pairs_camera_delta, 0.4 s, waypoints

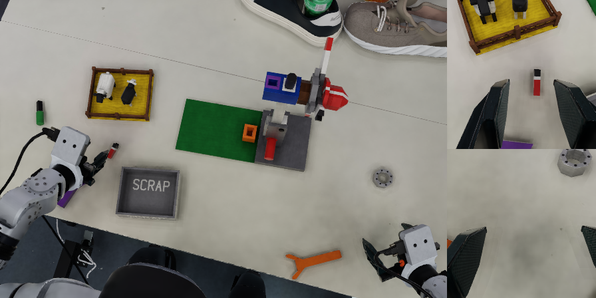R 311 166 900, -30 -51 81, 94 -32 15, 82. L -250 1 921, 33 -46 83, 90 41 -13, 39. Camera 947, 0 -29 -96

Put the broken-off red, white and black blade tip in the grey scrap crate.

L: position x=+2 y=+19 z=+3 rotation rx=-1.4 ry=-0.1 rz=+2.5 grip=-1
